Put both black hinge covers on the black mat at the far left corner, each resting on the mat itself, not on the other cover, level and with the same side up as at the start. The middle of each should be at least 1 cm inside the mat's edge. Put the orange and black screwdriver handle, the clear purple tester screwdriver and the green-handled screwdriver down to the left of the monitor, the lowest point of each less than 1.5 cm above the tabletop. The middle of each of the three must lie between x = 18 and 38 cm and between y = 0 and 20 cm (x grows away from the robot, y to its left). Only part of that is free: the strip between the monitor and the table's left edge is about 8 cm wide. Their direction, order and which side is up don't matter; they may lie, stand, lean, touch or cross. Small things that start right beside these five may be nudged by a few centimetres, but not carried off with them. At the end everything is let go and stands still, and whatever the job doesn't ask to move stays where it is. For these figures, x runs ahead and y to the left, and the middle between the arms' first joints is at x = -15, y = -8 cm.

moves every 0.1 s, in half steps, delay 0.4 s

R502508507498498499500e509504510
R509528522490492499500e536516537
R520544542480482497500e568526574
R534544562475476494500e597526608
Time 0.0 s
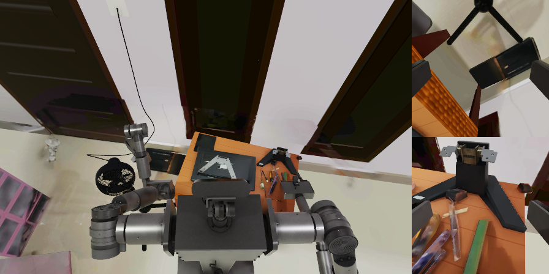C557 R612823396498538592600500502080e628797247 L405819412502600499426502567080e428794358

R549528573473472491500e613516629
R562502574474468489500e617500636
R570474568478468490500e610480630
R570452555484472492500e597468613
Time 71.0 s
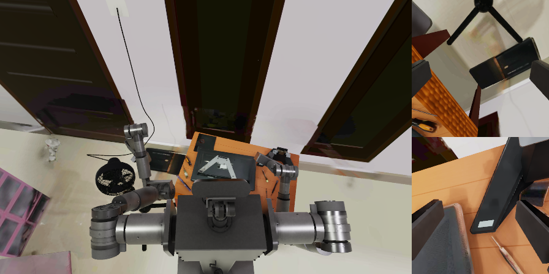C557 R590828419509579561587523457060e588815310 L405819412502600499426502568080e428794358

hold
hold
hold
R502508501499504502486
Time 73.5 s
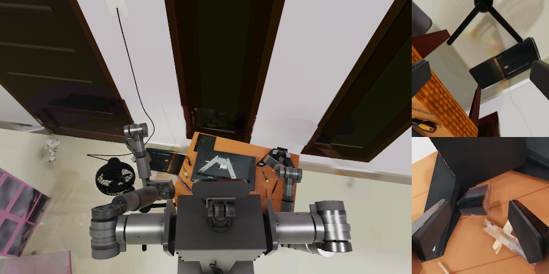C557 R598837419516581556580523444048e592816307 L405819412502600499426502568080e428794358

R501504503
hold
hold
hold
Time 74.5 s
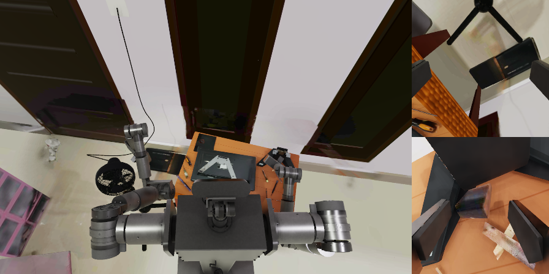C557 R598839420516581556580523445048e593816308 L405819412502600499426502568080e428794358

R499502504
R501504504
R501504504
R501504503
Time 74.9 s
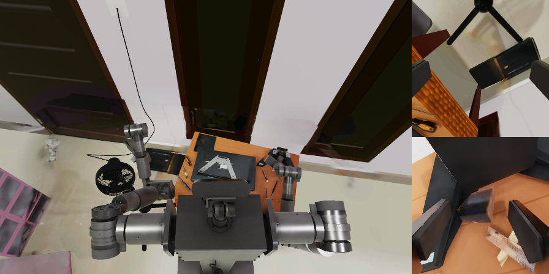C557 R598839422516581557580523445048e593816309 L405819412502600499426502568080e428794358

R501504503
R501504503
R501506503
R499506504
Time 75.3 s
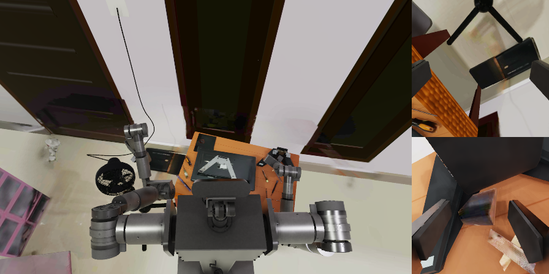C557 R598840422516581557580523445048e593816309 L405819412502600499426502568080e428794358

R499504502
R501502503
hold
hold
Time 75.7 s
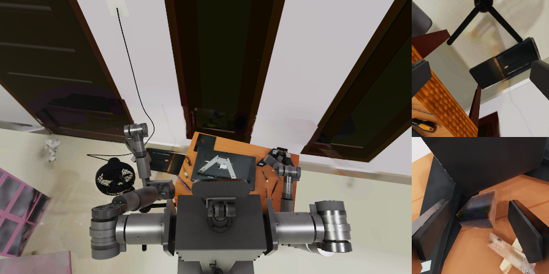C557 R598841423516581557580523445048e593816309 L405819412502600499426502568080e428794358

hold
hold
R500500500500500500495
R500500500500500500495
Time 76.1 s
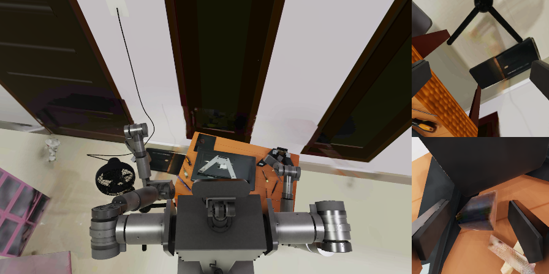C557 R598841423516581556580523445048e593816309 L405819412502600499426502568080e428794358

R500500500500500500494
R500500500500500500494
R500500500500500500494
R500500500500500500494
R500500500500500500494
R500500500500500500494
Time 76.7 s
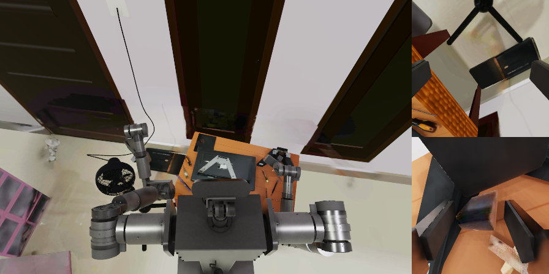C557 R598841423516581557580523445039e593816309 L405819412502600499426502568080e428794358

R500500500500500500494
R500500500500500500494
R500500500500500500495
R498500499500500500507
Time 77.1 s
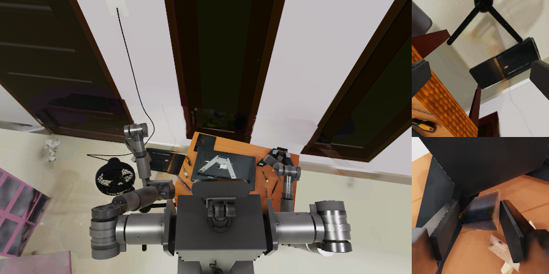C557 R598841423516581557580523445032e593816309 L405819412502600499426502568080e428794358

hold
hold
hold
hold
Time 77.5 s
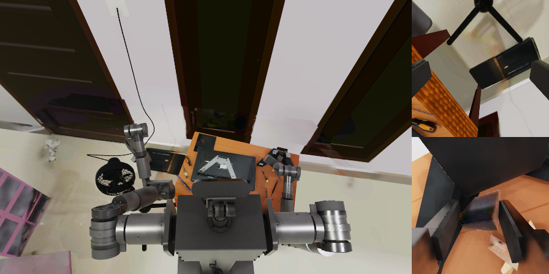C557 R598841423516581557580523445032e593816309 L405819412502600499426502568080e428794358

R502496501
R504492499
R504494499
hold
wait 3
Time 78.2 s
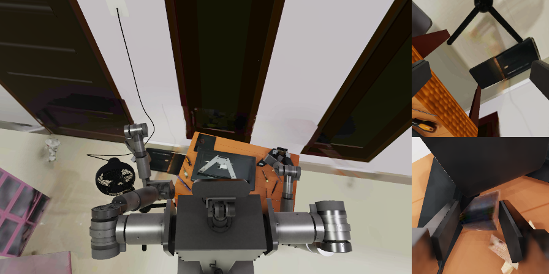C557 R598841423516581557580523445032e593816309 L405819412502600499426502568080e428794358

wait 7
R500490500
R500480500
R499474502
R499474502
R498474499
R499474497
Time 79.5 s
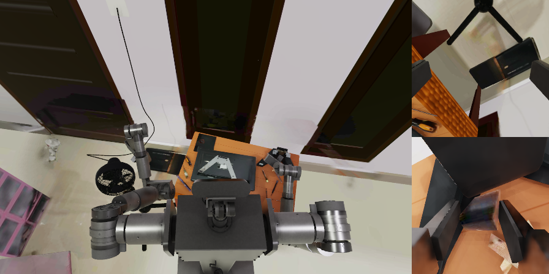C557 R598839423515581557580523445032e593815310 L405819412502600499426502568080e428794358

R497474495
R497474495
R497474495
R498474493
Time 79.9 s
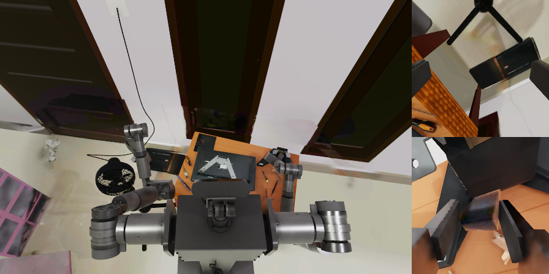C557 R598834423515581557580523445032e593815313 L405819412502600499426502568080e428794358

R496476492
R496476492
R496476492
R498474493e508498513
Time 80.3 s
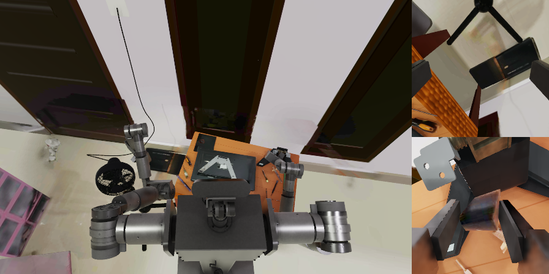C557 R598828421515581557580523445032e592815315 L405819412502600499426502568080e428794358

R498474493e509498516
R499474496
R497474495
R496474492
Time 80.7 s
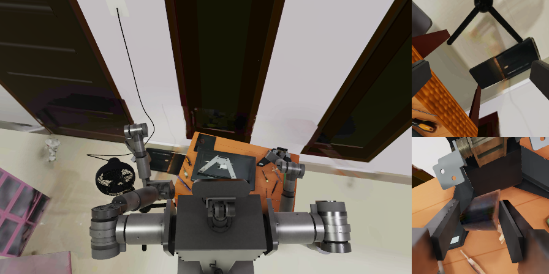C557 R597824419515581556580523445032e591814317 L405819412502600499426502568080e428794358

R496476492
R498476493
R499486497
R499494502e509500505
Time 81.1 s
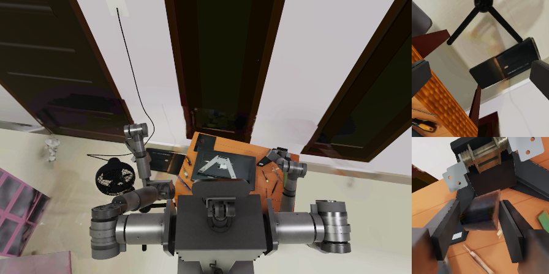C557 R597818418516581556580523444032e592814320 L405819412502600499426502568080e428794358

Re509502503
hold
hold
hold
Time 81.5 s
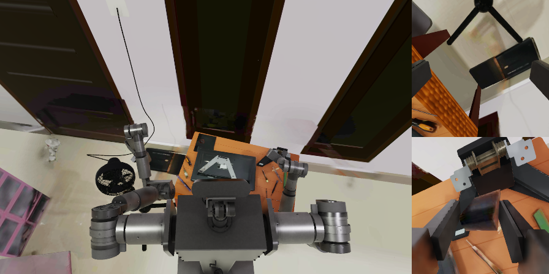C557 R597815417516581557580523445032e591813321 L405819412502600499426502568080e428794358

R489500507500496500500e501500503
R461500527502488501500e499496515
R422498550504476501500e497492528
R384494569506464502500e495488545
R353494579506456502500e495482558
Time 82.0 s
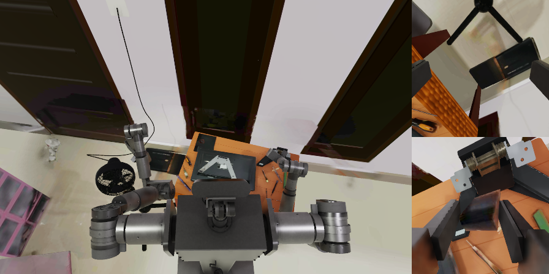C557 R596815417515581557580523445032e592813323 L405819412502600499426502568080e428794358

R330494580506450502500e496476568
R317496574506448502500e496470575
R315502562504448501500e495466578
R319508549503450499500e495460583
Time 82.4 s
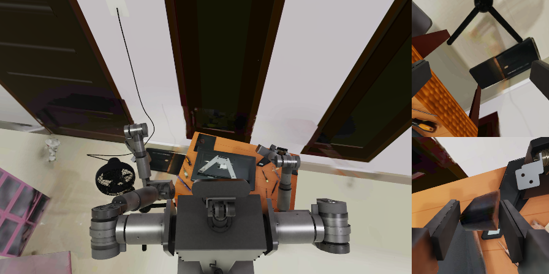C557 R574815430499579561591526467032e591811331 L405819412502600499426502568080e428794358

R335516539501454496500e496454581
R360524533499460496500e497450579
R388530532497466495500e498448575
R417532533498474493500e500448570
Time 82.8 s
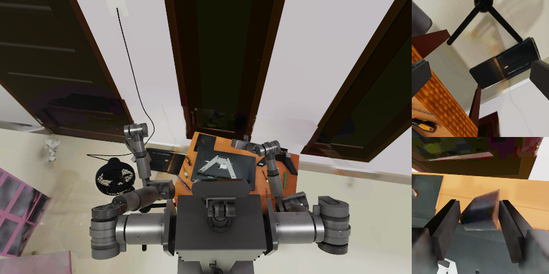C557 R534816443474577558596529504032e590804345 L405819412502600499426502568080e428794358

R444530536498482493500e500450561
R466526537498488493500e500454551
R482520536499494496500e501460540
R492512529499496496500e502470530
